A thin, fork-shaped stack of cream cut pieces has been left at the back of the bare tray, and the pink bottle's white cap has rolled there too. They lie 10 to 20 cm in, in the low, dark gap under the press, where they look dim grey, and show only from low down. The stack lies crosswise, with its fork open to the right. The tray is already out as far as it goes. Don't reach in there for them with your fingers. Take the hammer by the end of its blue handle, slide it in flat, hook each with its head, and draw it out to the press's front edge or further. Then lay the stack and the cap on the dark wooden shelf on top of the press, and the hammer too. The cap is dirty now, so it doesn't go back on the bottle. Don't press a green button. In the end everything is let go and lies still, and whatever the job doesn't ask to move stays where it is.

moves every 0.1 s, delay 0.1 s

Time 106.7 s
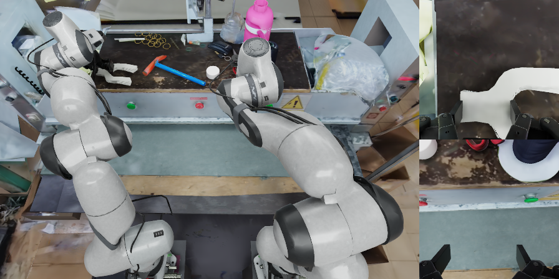C559 R531697411504595530600498495088e554620275 L377707463506595531599498488064e418642330

R497490494501496502500 L494509504496497503490
R496489495501495503500 L495509504496497503490
R496489495501495503500 L494510504496497503490
R495489497501495503500 L494509504497497503490
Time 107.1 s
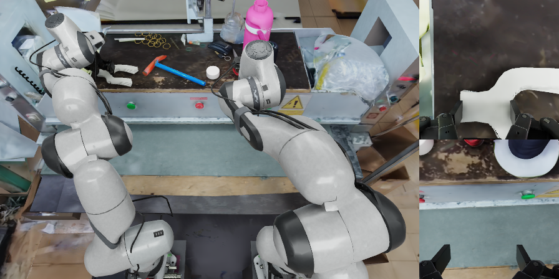C559 R533696409504595530600498494088e553620272 L377709464506595530599497489064e418644332

R494490499501496502500 L494506503497497503490
R492490501501496502500 L494503503497497504490
R490491502501495502500 L494501503498497504490
R490491503501495503500 L494500502498497504490
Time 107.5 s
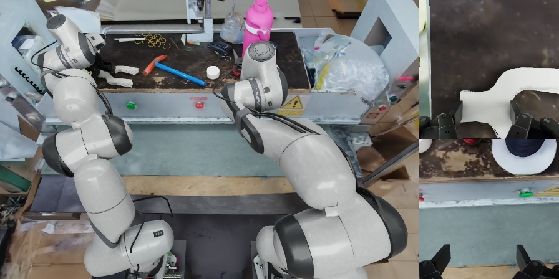C559 R534696408504595530600498494088e553620270 L377711464506595529599497489064e417645333

R490491504501495503500 L494500502497497504490
R491491504501496502500 L495501502498497503490
R493493504 L497501501498498502490
R495495504 L498502499
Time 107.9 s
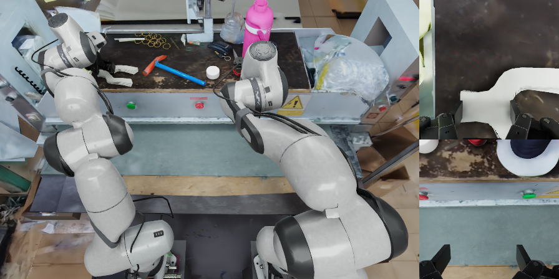C559 R532695408502595531600499498088e553620269 L376711465503596529600499491064e418645333

R497497503 L498501498
R499500502 L498500498
L499499498
R500502501
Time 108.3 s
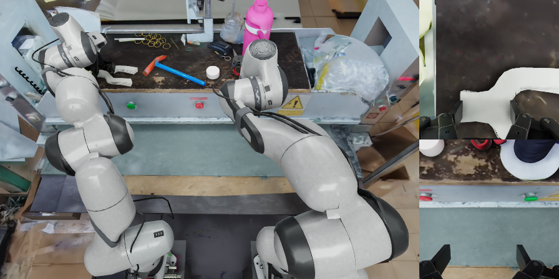C559 R531693408501595532600500499088e553620269 L375711465502596528600500491064e418646334

R500502501
R499502501
hold
hold
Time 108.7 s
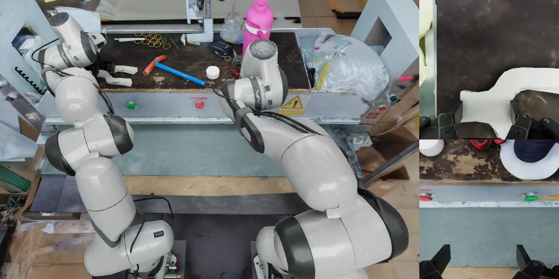C559 R531694408501595532600500499088e554620269 L375711465502596527600500491064e418646334

hold
hold
hold
hold
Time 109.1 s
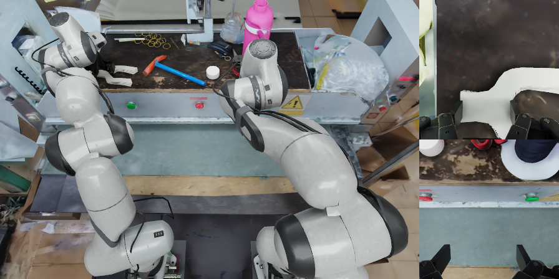C559 R531694409500595531600500499088e554620270 L375711465502596527600500491064e418646334

hold
L501497498500500500525
L501495498500500500525
L500478492500500500525
L500462485500500500518
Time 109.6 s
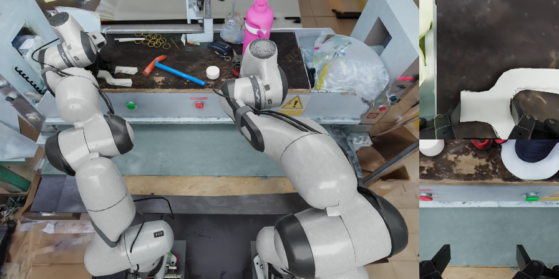C559 R531694409500595531600500499088e554620270 L375711465502596527600500491075e418646334

L500459472500500500509
L499463464
L500474460
L501488466
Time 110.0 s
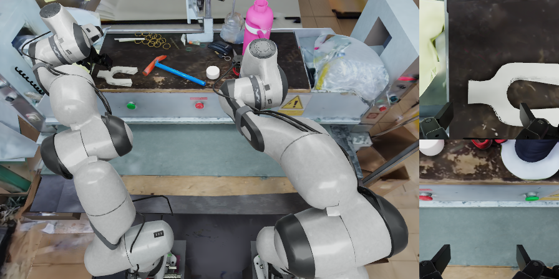C559 R531694408500595531600500499088e554620270 L375699460502596528600501492088e419641330

L502496468
L502500471
L502501473
L501500476
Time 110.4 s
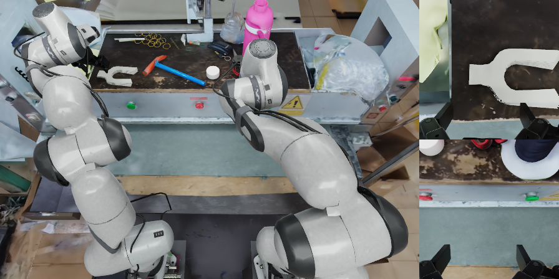C559 R531694408500595531600500499088e554620270 L375696453502596527600500493088e420636323

L500499479
L500498482
L500499484
L500499486
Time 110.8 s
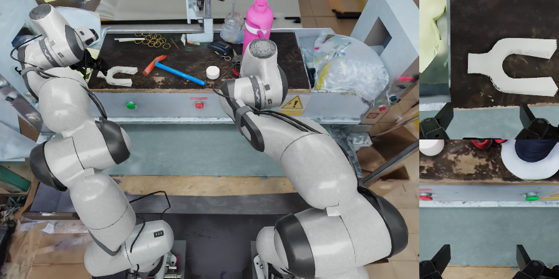C559 R531694408500595531600500499088e554620270 L375695448503597526600499493088e421633320

L499499487
L499500489
L499501492
L499501495
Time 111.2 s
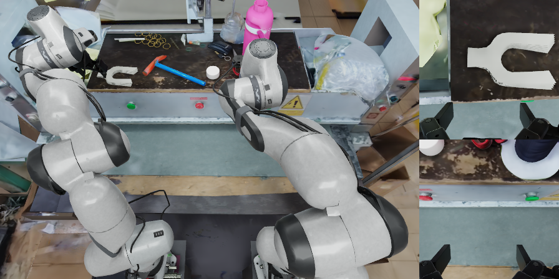C559 R531694408500595531600500499088e554620270 L375694445503597526600499493088e422631317

L499502496
L499502497
L499502497
L500500498
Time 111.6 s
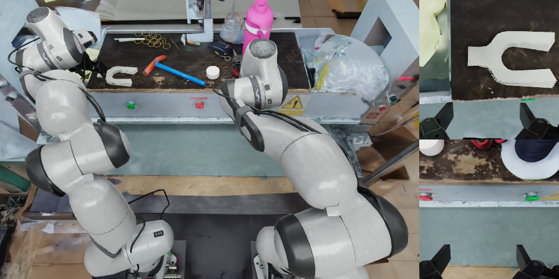C559 R531694408500595531600500499088e554620270 L375695444502596527600500492088e422631316

hold
hold
hold
hold
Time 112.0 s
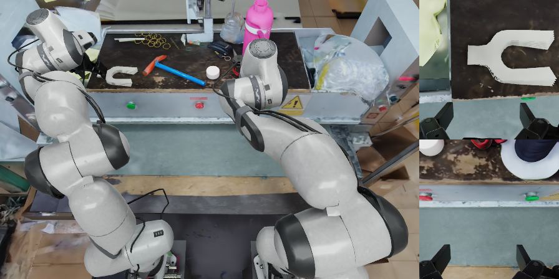C559 R531694408500595531600500499088e554620270 L375695443502596528600500491088e423630315

hold
hold
hold
hold
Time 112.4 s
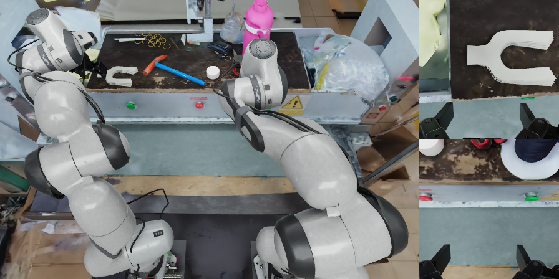C559 R531694408500595531600500499088e554620270 L375695443502596528600500491088e423630314

hold
hold
hold
hold
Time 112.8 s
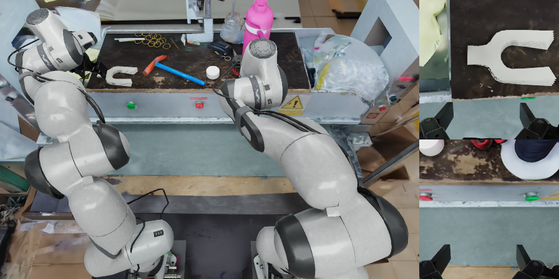C559 R531694408501595531600500499088e554620270 L375695443502596528600500491088e423630314

hold
hold
hold
hold
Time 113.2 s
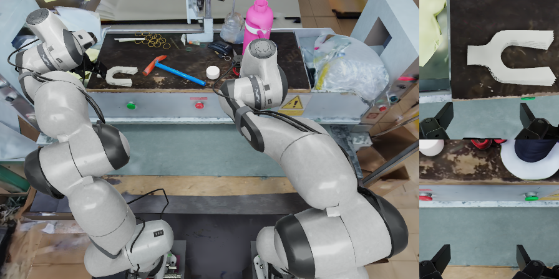C559 R531694408501595531600500499088e554620270 L375695443502596528600500491088e423630314

done
